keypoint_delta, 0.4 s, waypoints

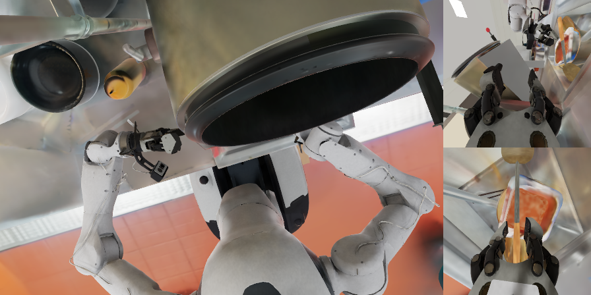R 183 1024 -225, -43 85 29, 28 -18 94, 34. L -108 877 -309, 97 -17 19, 15 98 9, 49. Camera 1059, 1 93 -37, 100 -1 0

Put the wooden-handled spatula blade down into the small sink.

R514453492496506476510495526 L500500500501505500499496500
